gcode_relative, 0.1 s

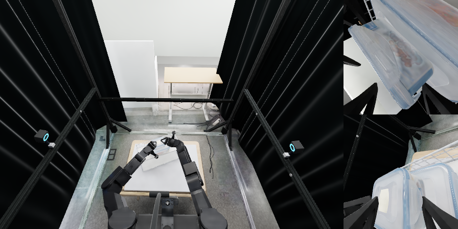R 663 52 321, 43 79 -43, 24 -56 -79, 60. L 628 142 315, 81 -35 -47, -22 56 -79, 64. Camera -80 -1 1412, 71 -1 -71, 0 -100 2

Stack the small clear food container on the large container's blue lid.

T1 G91 G1 X1.6 Y-2.8 Z3.3 A0.0 B0.0 C0.0 S60.7
T2 G91 G1 X-1.2 Y0.8 Z1.5 A0.0 B0.0 C0.0 S64.2
